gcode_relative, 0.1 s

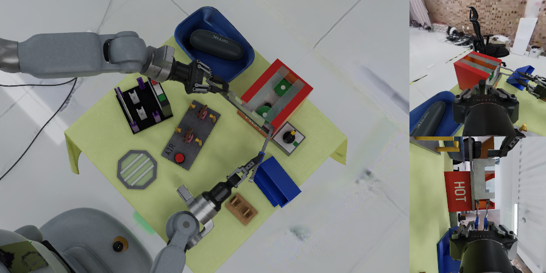R 640 -160 100, 99 -3 11, -11 -5 99, 34. L 694 35 181, 52 -67 -53, -79 -62 0, 19. Camera 361 -228 1448, 15 16 -98, 72 -69 0

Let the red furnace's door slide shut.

T1 G91 G1 X0.0 Y0.0 Z0.0 A0.0 B0.0 C0.0 S22.6
T2 G91 G1 X-0.5 Y10.6 Z0.0 A0.0 B0.0 C0.0 S12.7
